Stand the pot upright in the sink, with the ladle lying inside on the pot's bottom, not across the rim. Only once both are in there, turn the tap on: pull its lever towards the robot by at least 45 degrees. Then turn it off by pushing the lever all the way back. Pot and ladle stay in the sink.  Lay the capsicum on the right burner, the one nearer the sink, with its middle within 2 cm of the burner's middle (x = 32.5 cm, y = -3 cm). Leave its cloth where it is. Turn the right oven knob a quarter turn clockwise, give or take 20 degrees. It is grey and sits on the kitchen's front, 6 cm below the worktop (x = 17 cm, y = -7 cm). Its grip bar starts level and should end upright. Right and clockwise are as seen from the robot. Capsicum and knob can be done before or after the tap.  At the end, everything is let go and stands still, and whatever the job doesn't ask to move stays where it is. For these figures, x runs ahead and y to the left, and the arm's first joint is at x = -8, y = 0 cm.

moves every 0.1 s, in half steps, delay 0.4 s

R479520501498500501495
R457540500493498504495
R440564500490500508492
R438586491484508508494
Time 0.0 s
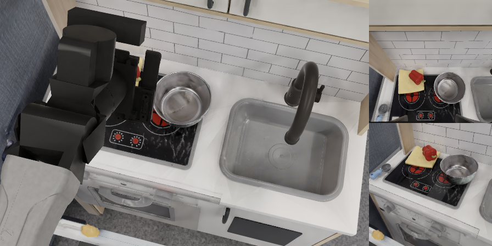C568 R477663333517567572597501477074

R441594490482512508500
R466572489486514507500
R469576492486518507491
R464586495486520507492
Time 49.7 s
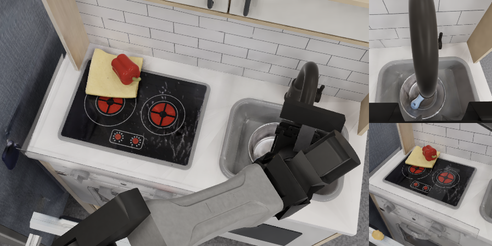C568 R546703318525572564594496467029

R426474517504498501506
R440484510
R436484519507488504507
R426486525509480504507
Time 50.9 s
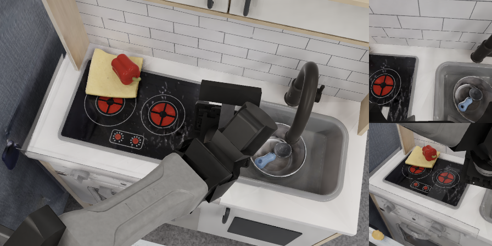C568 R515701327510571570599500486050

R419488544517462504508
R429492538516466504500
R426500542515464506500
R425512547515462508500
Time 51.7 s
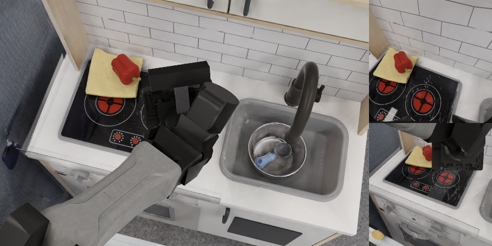C568 R495699340482560578598502520064

R459498560517468504500
R466490562518472500500
R469492560518474500500
R469492552516476502500
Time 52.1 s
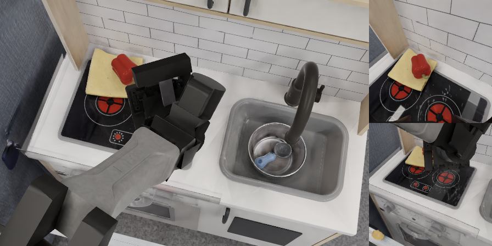C568 R486705346466558574593507537064

R476490539512480501500
R481488536512482501500
R483484535513484499500
R482488533512484501500
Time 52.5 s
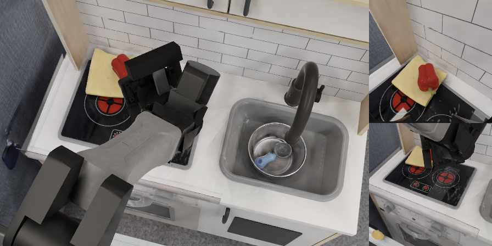C568 R481708354455553572587507549064

R480488530512486501500
R480488530512486501500
R483488529510486500500
R486484525511488498500
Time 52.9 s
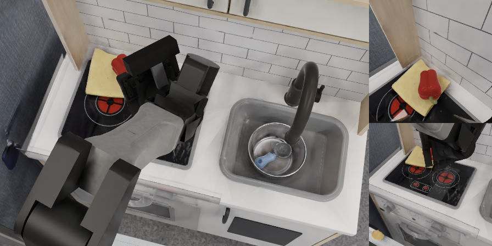C568 R479709357450550571583506555064

R487482521511490498500
R488484516508492500500
R488484516508492500500
R490484514506494499500
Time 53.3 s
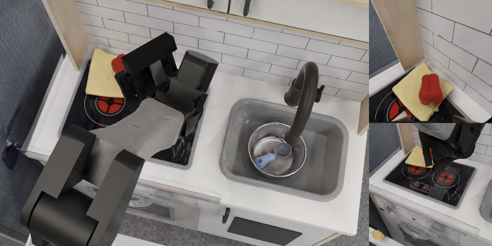C568 R478709360446548570581505559064

R492486515506494499500
R492486515506496499500
R492486515506496499500
R493488513
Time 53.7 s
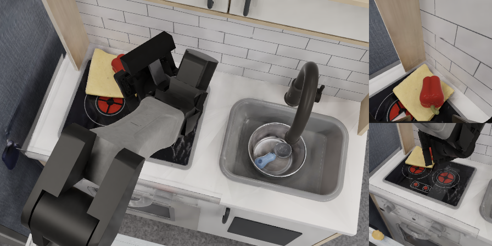C568 R477709360445547569579504561064

R496492509
R499496506
hold
hold
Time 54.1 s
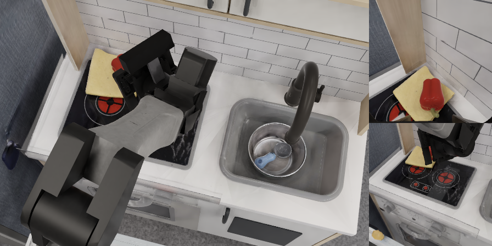C568 R477708361444546569579503562064

hold
hold
R488512505498500501500
R476524513496498501500
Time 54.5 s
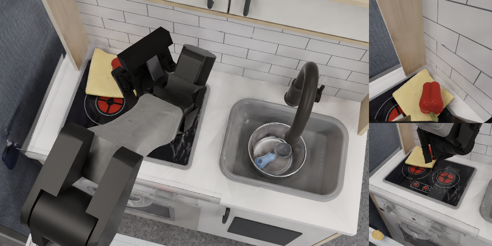C568 R476707362444545569578502562064

R471532518493500502500
R477532519493504502500
R487526518496508501500
R494522515494508501500
R496522509492508500500
R496522507492508500500
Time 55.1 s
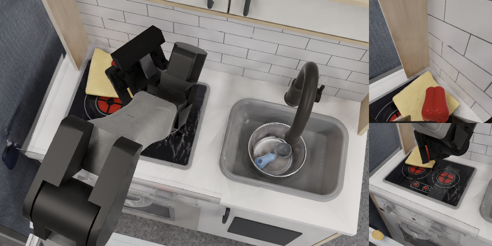C568 R472710365441544568576502565064

R500516510496508499500
R502512511497508497500
R506510508496510499500
R510506509497510497500
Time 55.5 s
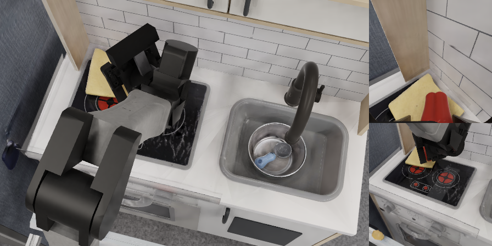C568 R469713368442544568577503564064

R511504505496508499500
R510506502496508499500
R508506500498506500500
R508506500496506499500
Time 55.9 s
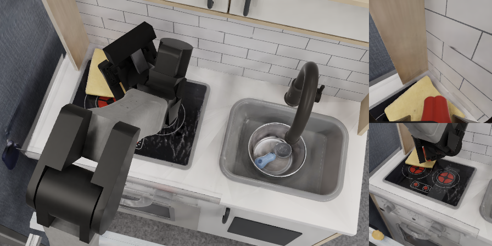C568 R469714370443544569578502563064

R507508498496506499500
R507508496496504499500
R505508495
R503506497
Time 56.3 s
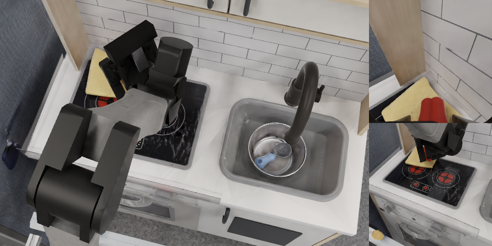C568 R469713371444543570578501562064

R503506497
R503506497
R501504496
R501502496
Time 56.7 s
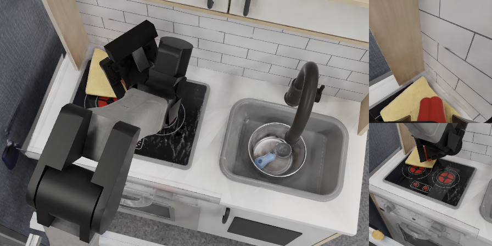C568 R470714371445544571579501561064

hold
hold
hold
R499500498500500500495
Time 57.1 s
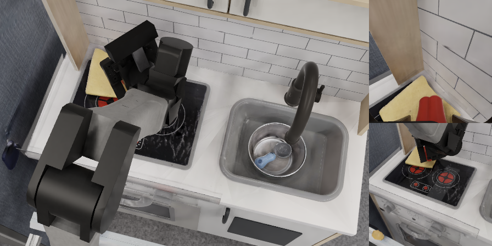C568 R470714371445545571579501561064

R499500498500500500495
R499500498500500500490
R499500498500500500490
R499500498500500500490
R500500498500500500490
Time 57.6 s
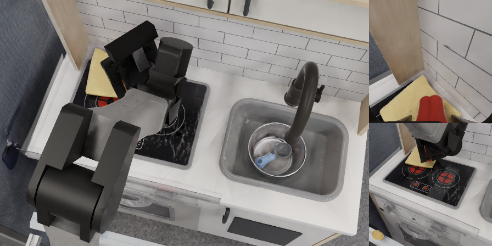C568 R470714370445545571579502561059

R500500498500500500490
R499500498500500500490
R498500500500500500490
R499500498500500500495
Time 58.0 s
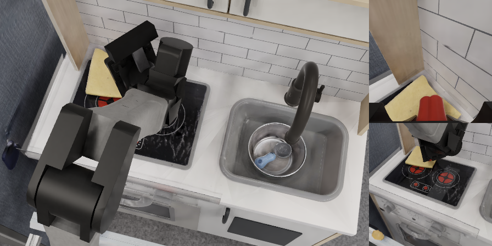C568 R470714370445545571579502561044

R500500498500500500495
R500500498500500500495
R499500498500500500505
hold
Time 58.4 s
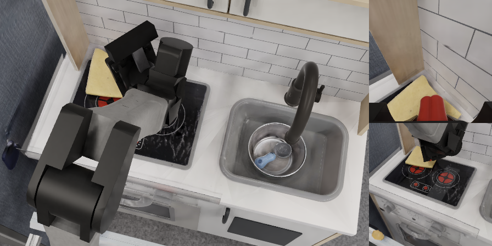C568 R470714370445545571579502561041

hold
R500480500507500506500
R500458500514500512500
R501442496519502517500
R504428493522504518500
R519432480515518514500
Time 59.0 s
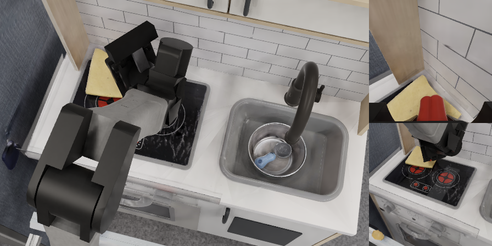C568 R470714370445544571579501561042

R528444468506532508500
R541460461499542504500
R553470461496550501500
R563476462496554499500
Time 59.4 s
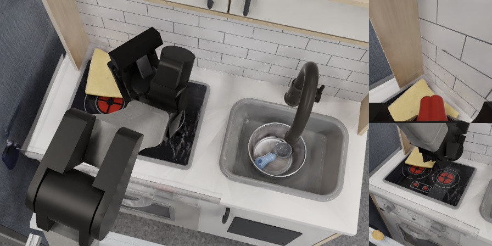C568 R471710368446535577582501557042

R567476461497556497500
R569476461497558495500
R569476461498558493500
R563482470499554494500
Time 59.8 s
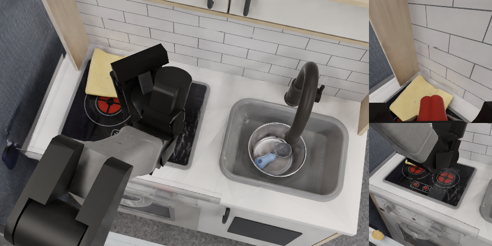C568 R475708360460536584591504541042

R557488477499552494500
R547504485499536496500
R535510492499522498500
R525512498499512498500
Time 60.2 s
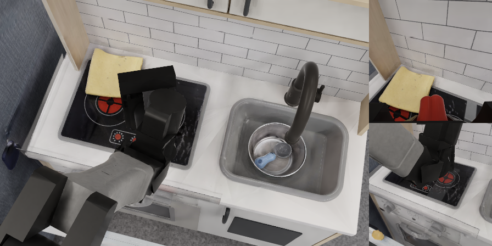C568 R482708352484541590599503516042

R520512501499508498500
R514518501
R512520503
R509520504498502500500
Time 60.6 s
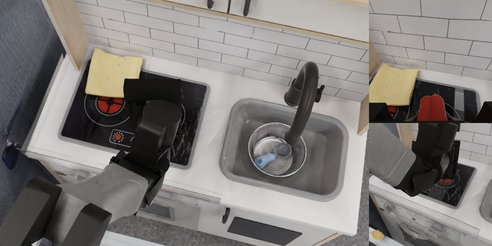C568 R487709348500543590600501499042

R507520504
R509516504
R509514506498502500500
R509512504
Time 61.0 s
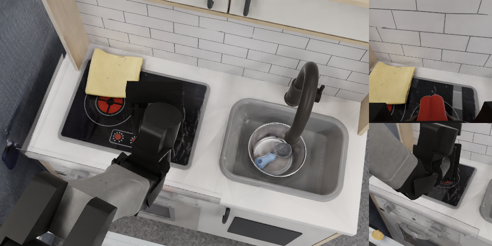C568 R488712348502544590600501497042

R509506506
R509500506
R509498506
R508498508
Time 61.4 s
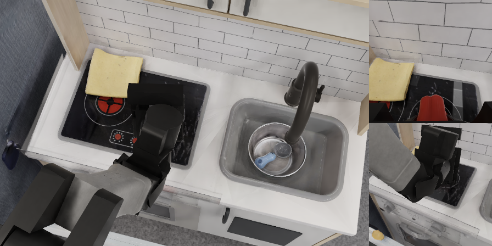C568 R488715348502546589600502497042

R508498508
R508498508
R508494508
R508494508
R506494508
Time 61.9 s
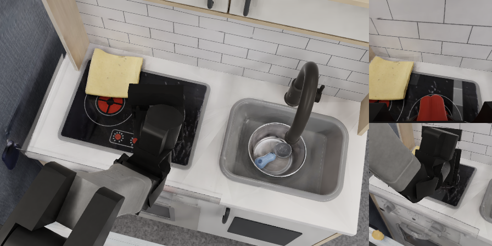C568 R488716347502547588600502497042

R505494505
R503494505
R503496505
R501496504
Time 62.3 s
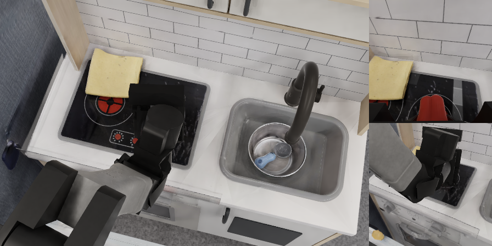C568 R488716348502547588600502497042

R500496502
R500496502
R500496502
R500496502
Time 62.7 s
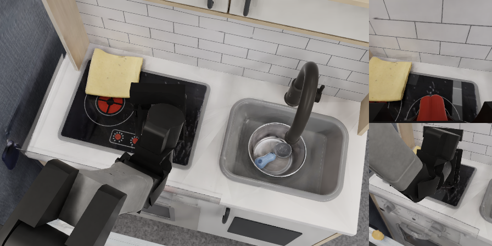C568 R489716348503547588600502496042

R500496502
hold
hold
R500498500500498498523
R500498500500498498523
R500498500500500498514
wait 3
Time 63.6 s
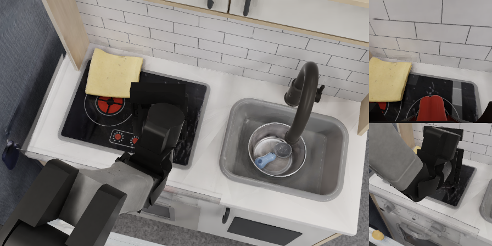C568 R489716348503546589600501496059

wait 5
R504468491505500497500
R511438482512502495500
R509422463510502494500
R506432442
R492452422494502501495
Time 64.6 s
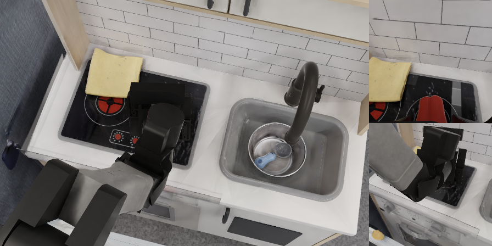C568 R489715348503546589600501496064

R486460416490500500495
R482472413485502502490
R485488412479504503490
R486502424481504503494
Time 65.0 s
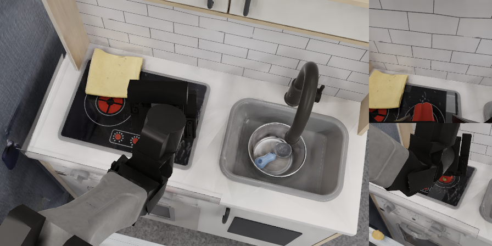C568 R493701344509541591600497492062

R489510427479504503490
R488520421474506506490
R489524425472506505500
R491526434476506504495
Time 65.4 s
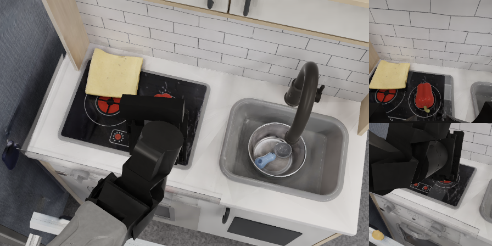C568 R491695329511550586599497489047

R491534434476506504494
R491540436476506506500
R485556435478504507500
R481574434477504509500
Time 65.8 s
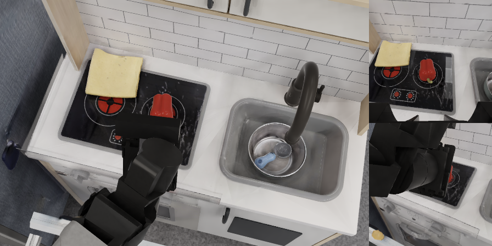C568 R488698317510562577599500487035

R479570443481502510500
R477574453483500510500
R479574460489498510500
R481576469494496509500
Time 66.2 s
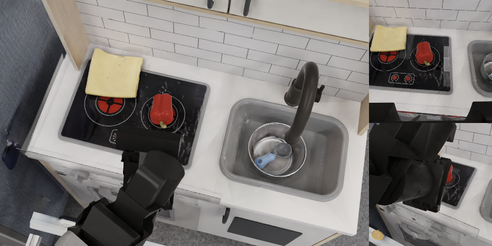C568 R487702308512570571599500484033

R479572476496494509500
R477568484500492510500
R475564484499492512500
R473562485501494513500
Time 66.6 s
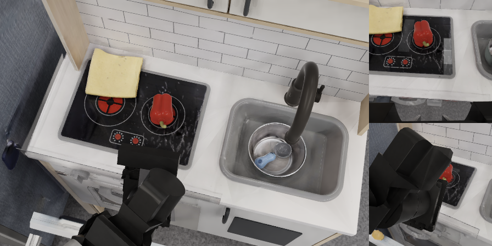C568 R486711302512574566598500482033

R472558487501494513500
R470556488501494515500
R470552488501494515500
R472548489503494513500
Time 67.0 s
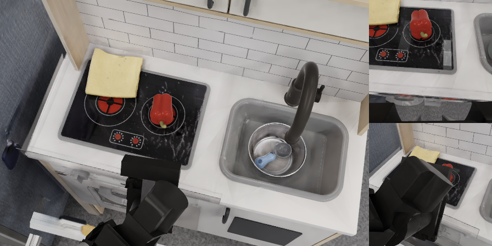C568 R487718302512572569599499484033

R472544489503496513500
R470544488501496515500
R468544486501496515500
R470542487501498515500
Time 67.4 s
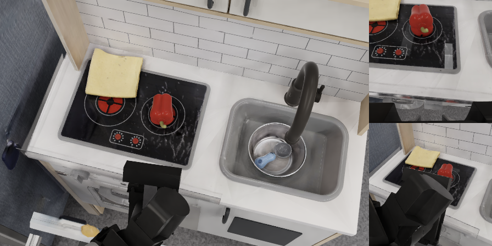C568 R487723303511569572599500485033

R468540486499498514500
R470538488499498514500
R472536489499498514500
R470536488498498516500
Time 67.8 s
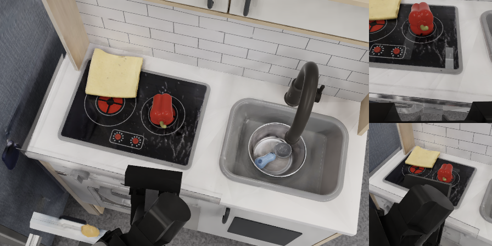C568 R488727304510566575599500486033

R468538486498500516500
R475524492502500511500
R479514493504500509500
R479510493502500511500
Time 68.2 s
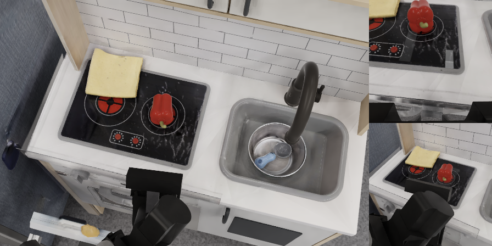C568 R488730305510564576599500487033

R474516488499500512500
R473518485497500514500
R473518485497500514500
R471518483494500515500
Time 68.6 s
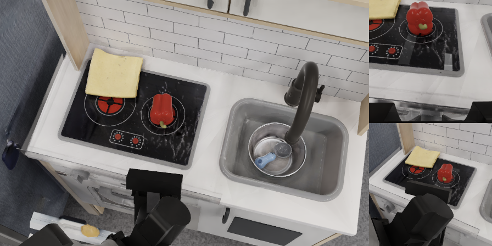C568 R489730307511561579599498487033

R471520483494500515500
R477516486497500512500
R483510492498500508500
R493504496
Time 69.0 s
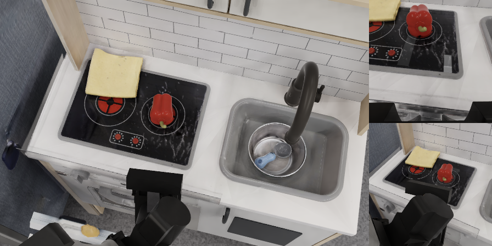C568 R489730307511560579599498487033

hold
hold
hold
R500506500500500500500
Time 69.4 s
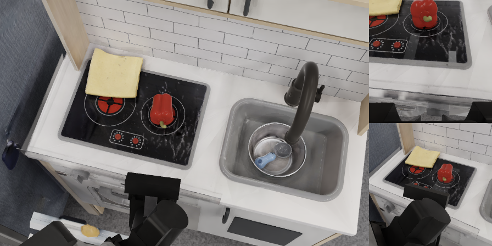C568 R486733305508562578599504487033

R500512502498500501500
R498516501
R501514504
R504512507
R504512507
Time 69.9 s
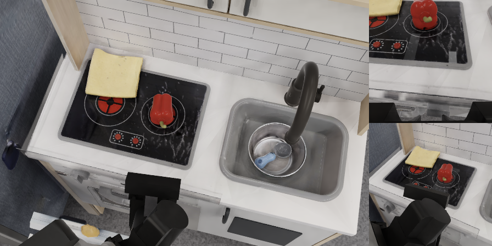C568 R486733305508562578599504487033

R504512507498500500500
R502512507498500501500
R502506507
R504502509500500498500
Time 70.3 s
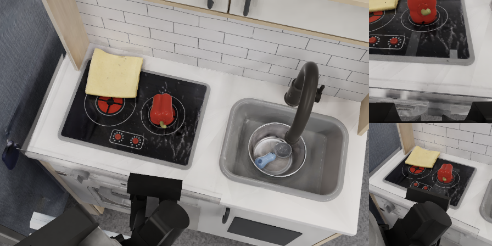C568 R486736305507563577599505486033

R505498512
R504498509
R504498509
R504498509
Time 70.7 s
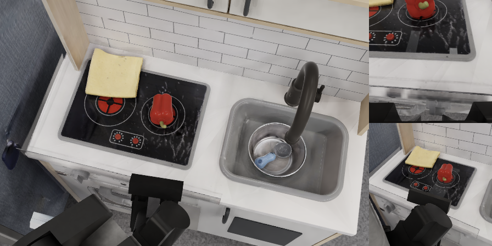C568 R486737305507564576599506486033

R504498509
R504496509
R504496507
R504496507
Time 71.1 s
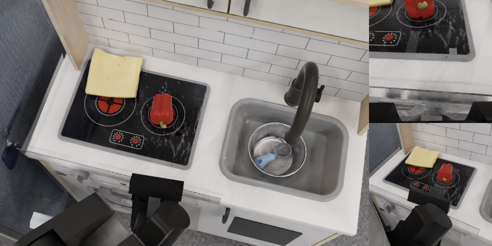C568 R486737305508564576599505485033

R503496505
hold
hold
R504498499501504504495
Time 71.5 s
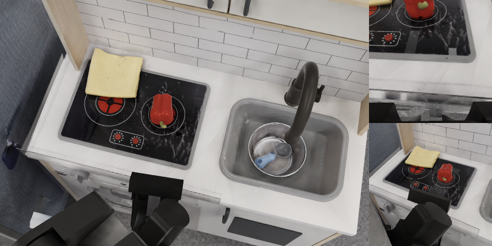C568 R486737306508564576599505485033

R509496498504506509495
R511494498505508512490
R507494498505508514490
R505496497503506511490
R500496498502504507492
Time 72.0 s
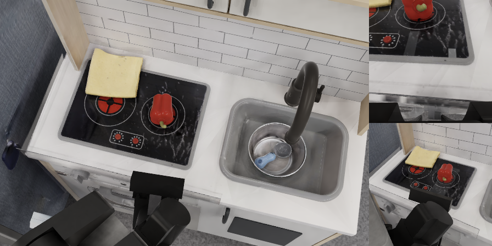C568 R487737306509564577599505485028

R500498498501502504495
R499498498501502502495
R499498498501502502495
R499498498501502502495
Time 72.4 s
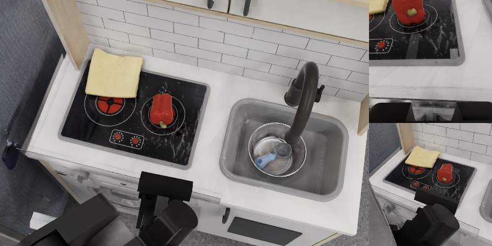C568 R488737306508563578598510482012

R499498498501500502516
R499498498501500502516
R499498498500500502514
hold
